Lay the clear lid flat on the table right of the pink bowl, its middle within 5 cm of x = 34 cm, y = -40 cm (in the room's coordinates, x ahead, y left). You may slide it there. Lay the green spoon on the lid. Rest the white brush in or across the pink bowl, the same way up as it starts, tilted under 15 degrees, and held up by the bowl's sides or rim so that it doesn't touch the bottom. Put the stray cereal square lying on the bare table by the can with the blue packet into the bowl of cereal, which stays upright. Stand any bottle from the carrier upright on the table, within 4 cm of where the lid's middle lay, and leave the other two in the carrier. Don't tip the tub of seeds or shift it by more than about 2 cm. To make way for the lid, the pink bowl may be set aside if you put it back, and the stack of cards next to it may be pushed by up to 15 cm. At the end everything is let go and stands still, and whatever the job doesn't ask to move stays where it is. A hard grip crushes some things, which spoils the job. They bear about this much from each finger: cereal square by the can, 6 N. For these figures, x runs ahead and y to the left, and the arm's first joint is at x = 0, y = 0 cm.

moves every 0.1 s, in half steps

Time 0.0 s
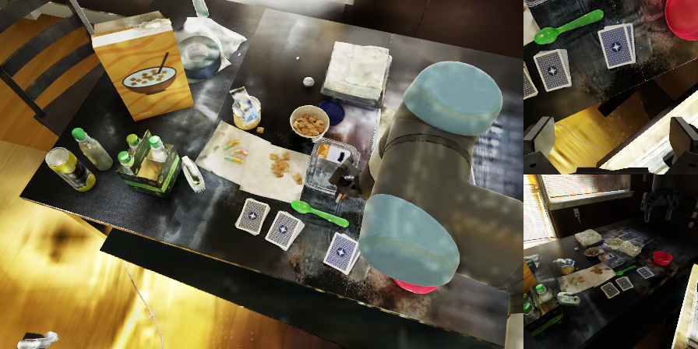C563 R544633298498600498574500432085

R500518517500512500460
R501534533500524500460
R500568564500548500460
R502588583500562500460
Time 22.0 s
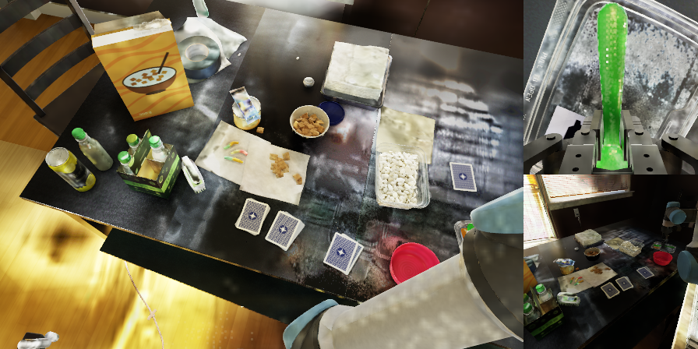C563 R644708303500600500408500460014

R500502500500500500514
R500502500500500500514
R500500500500500500514
R498500499500500500507
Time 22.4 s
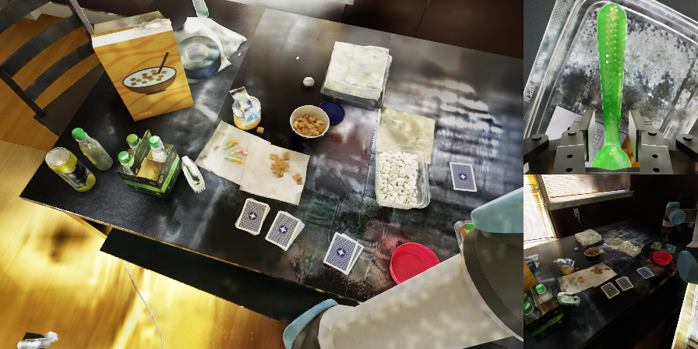C563 R644709303500600500408500460027

hold
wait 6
R502472501502496501500
R502444501503494502500
R494402505505488506500
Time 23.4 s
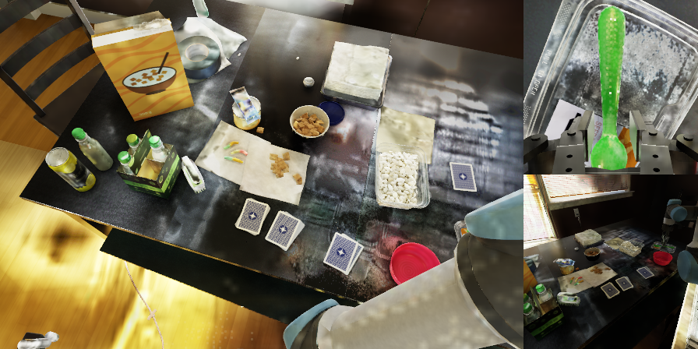C563 R644703303498600501410499457028

R487380511505484506500
R455390534508482506500
R428416554508482506500
R392458577508480506500
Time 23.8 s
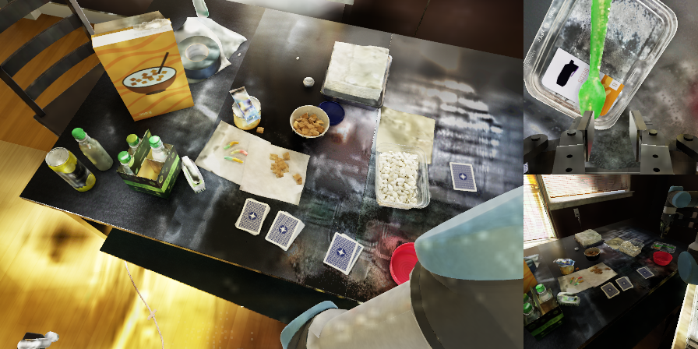C563 R634685310493600505415497448028

R378480587507478507500
R369496592507478507500
R367496591509480509500
R364498592509480509500
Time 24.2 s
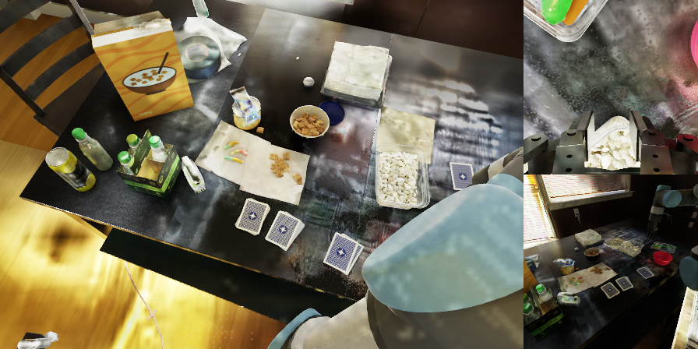C563 R611684326488599508423496437028

R364498592509478509500
R366498593507478507500
R367498591507478507500
R366500593509480509500
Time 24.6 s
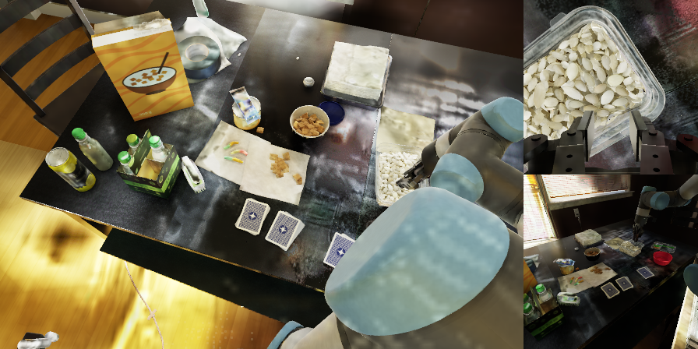C563 R587684342481598511432495427028

R366500593509478509500
R366500593509478509500
R366500593507478507500
R366500593507480507500
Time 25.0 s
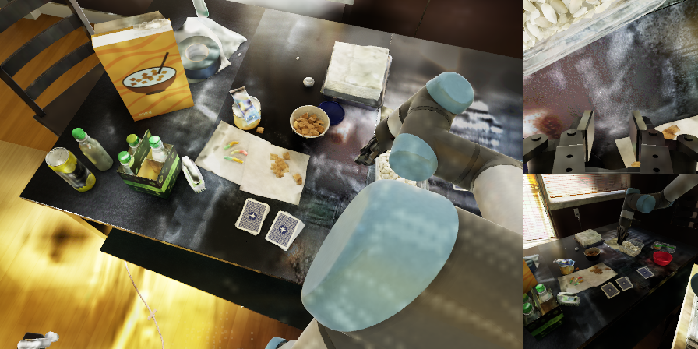C563 R563683359475596513443496418028

R366500593507480507500
R364502592509478509500
R364502592509478509500
R365502590507478510500
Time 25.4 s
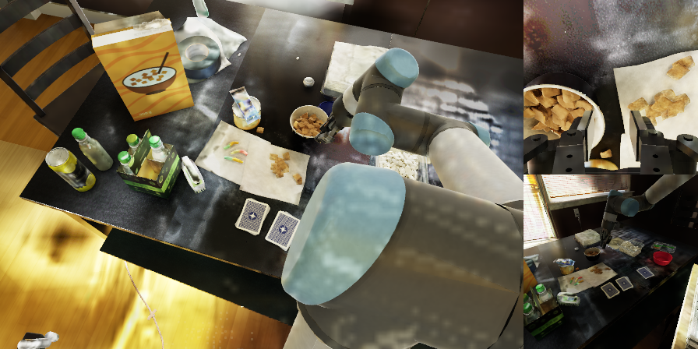C563 R538683376468594514454498411028

R368502590506480509500
R378510580507480507500
R388516572505482506500
R412532553504490505500
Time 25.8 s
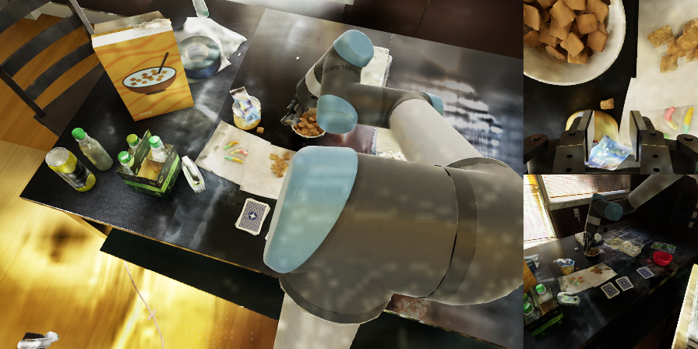C563 R518684390462591514465500406028

R431542541
R456546520
R471540513
R486526505
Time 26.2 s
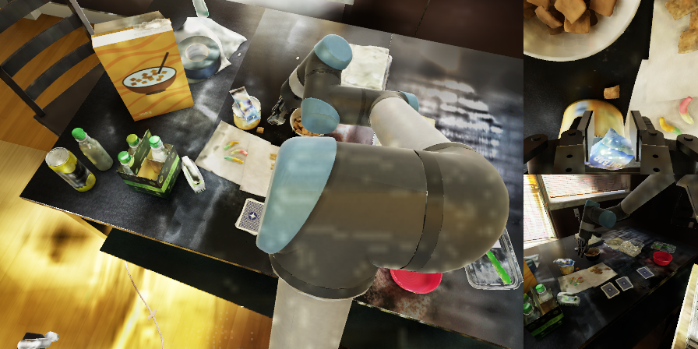C563 R510691394461591514465500406028

R492514501
R496504499
R496504499
R496504499
R496504499
R497504500
